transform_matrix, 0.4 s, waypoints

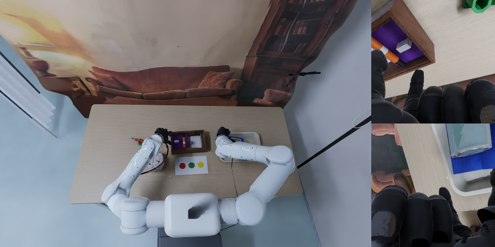R 500 -281 148, -1 -42 -91, -99 -11 6, 64, tips -13 -110 197, -8 -189 201, -5 -135 119, 4 -134 105, 26 -135 103. L 498 117 149, -12 -50 -86, 99 3 -15, 51, tips 4 122 197, 11 186 195, -2 143 106, 14 142 90, 39 133 86. Camera -103 27 1410, 50 -2 -87, -4 -100 0
right matrix: 0.130 -0.991 -0.008 0.500 -0.901 -0.115 -0.419 -0.281 0.415 0.062 -0.908 0.148; gripper: 0.064; thumb: -0.013 -0.110 0.197; index: -0.008 -0.189 0.201; middle: -0.005 -0.135 0.119; ring: 0.004 -0.134 0.105; little: 0.026 -0.135 0.103
left matrix: -0.100 0.988 -0.118 0.498 0.864 0.027 -0.503 0.117 -0.494 -0.152 -0.856 0.149; gripper: 0.051; thumb: 0.004 0.122 0.197; index: 0.011 0.186 0.195; middle: -0.002 0.143 0.106; ring: 0.014 0.142 0.090; little: 0.039 0.133 0.086

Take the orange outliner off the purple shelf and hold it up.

right matrix: 0.405 -0.912 0.063 0.507 -0.840 -0.399 -0.368 -0.220 0.361 0.096 -0.928 0.141; gripper: 0.057; thumb: -0.010 -0.112 0.196; index: -0.005 -0.186 0.201; middle: -0.006 -0.136 0.119
left matrix: -0.099 0.988 -0.118 0.498 0.864 0.027 -0.503 0.116 -0.494 -0.151 -0.856 0.149; gripper: 0.049; thumb: 0.003 0.121 0.197
